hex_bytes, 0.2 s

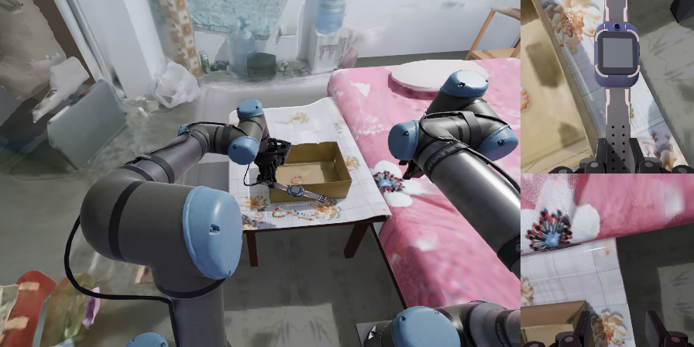R 420 609 561, 1 99 12, -10 12 -99, 50. L 19 743 634, 22 97 -8, -35 0 -94, 21. Camera 909, -2 74 68, 100 3 0

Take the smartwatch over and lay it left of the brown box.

8008008008008008006DE6B07D66D978C80D9BBFFF
